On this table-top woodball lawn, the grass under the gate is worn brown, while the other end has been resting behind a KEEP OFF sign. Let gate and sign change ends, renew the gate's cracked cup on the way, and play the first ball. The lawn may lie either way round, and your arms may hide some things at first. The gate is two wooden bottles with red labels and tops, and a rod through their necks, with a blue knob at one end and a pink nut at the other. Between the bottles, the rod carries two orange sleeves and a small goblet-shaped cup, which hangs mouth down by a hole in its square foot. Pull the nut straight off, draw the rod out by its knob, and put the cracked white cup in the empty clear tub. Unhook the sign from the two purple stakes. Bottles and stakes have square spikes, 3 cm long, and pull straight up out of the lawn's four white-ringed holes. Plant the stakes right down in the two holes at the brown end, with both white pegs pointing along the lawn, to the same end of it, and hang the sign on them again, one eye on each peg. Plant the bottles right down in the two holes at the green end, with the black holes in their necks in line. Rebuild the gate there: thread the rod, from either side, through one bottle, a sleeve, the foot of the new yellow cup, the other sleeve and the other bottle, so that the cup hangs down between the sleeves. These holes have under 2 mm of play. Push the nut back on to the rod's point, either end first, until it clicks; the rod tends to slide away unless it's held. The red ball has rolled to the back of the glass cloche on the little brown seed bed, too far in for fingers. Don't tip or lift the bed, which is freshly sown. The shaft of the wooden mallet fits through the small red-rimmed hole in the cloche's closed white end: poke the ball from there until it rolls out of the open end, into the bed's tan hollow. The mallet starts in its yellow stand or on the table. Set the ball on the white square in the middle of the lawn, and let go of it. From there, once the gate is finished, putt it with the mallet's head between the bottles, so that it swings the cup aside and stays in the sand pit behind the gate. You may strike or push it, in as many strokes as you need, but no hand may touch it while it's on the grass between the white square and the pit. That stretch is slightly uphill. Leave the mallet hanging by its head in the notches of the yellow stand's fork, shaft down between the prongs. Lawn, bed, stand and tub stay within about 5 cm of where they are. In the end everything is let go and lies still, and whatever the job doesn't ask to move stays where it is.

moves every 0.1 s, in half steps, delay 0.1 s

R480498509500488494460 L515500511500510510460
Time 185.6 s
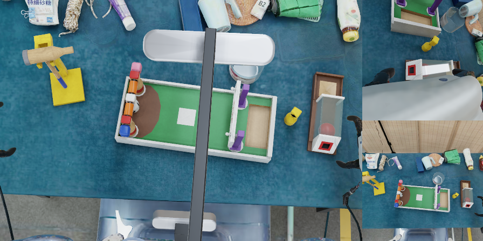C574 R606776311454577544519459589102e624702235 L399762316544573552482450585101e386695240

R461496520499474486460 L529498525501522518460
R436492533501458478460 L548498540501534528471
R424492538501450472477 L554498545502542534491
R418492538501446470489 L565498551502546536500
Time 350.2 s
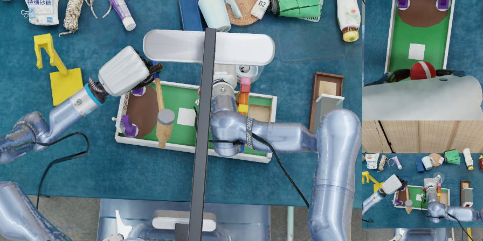C574 R518782343466593484499517599044e576705294 L489754348572568514561429535012e408711286

R438566455498480500490
R467558478500490500490
R485556489
R500542498
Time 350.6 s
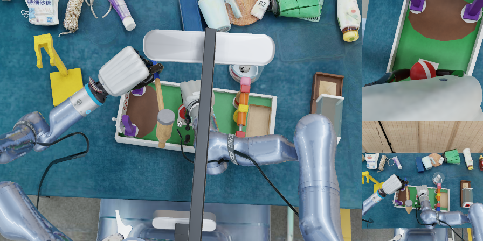C574 R508794336468592479488518598044e569714294 L489754348572568514561429535012e408711286

R502530498
R500512502
R502506500
hold
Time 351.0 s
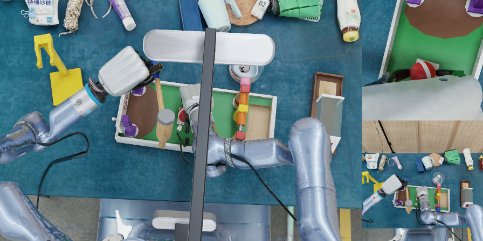C574 R508799336468592479488518598044e568717293 L489754348572568514561429535012e408710286

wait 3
R500500502500500500524 L502502510509496514493
R500500502500500500524 L505504520517492527493
R500500500500500500519 L509504528522490539493
R500500500500500500506 L509504530526488545493
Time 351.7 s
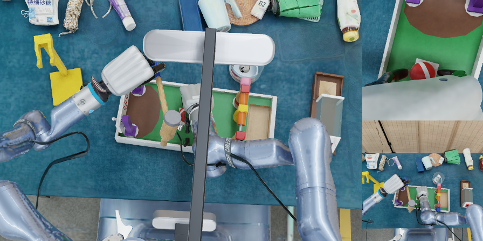C574 R508799336468592479488518598053e568717293 L489755350561576523569435532012e407707287

R508478506 L507504528526490545493
R516456509 L505506524524490545493
R531438521 L503506522526490547493
R543436526502502498500 L505504518524492547493
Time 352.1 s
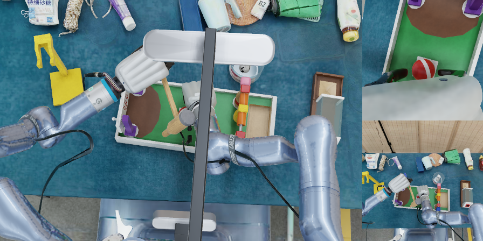C574 R510794337468592479488518598054e571713294 L490756356530584545586455526012e407698288

R572438543506504496500 L505510514522492547493
R599448553508504494500 L505504514524492545493
R617444552510510492500 L504506510522494545493
R616436542512514491500 L504508510522494545493
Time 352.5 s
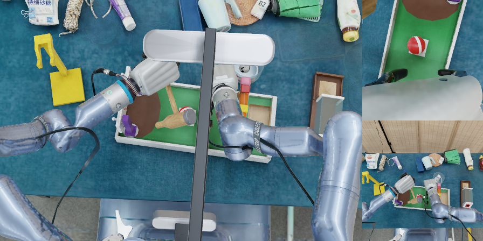C574 R525783345471594483491515599055e582703293 L490757360498578563595483525012e409694289

R609434519512522489500 L502506508522494545493
R606436499510530490500 L502510506522494545493
R607460477508538490500 L502508506524496545493
R617480468505544488500 L502506506524496545493
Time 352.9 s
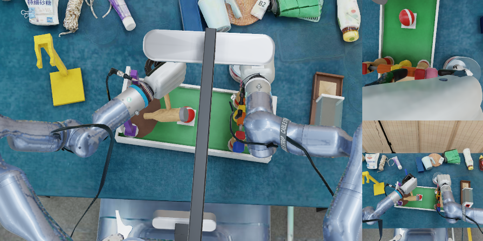C574 R547771348475597495510508599055e591695289 L489757362471558576595512527012e418691295

R611504473500540490500 L504512504522496539493
R601516485498532492500 L504518502520498533493
R578516492498522494500 L502536500511500519493
R558512495500516496500 L502546500504498508493
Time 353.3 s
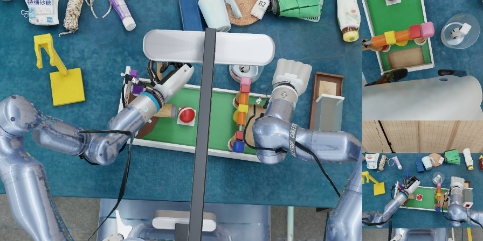C574 R567772344480598501534506594055e595695287 L489760363457536583589532532012e430692300

R526504499500508500500 L502546498e518536507
R512502499 L504542496
L504522498
L504508498
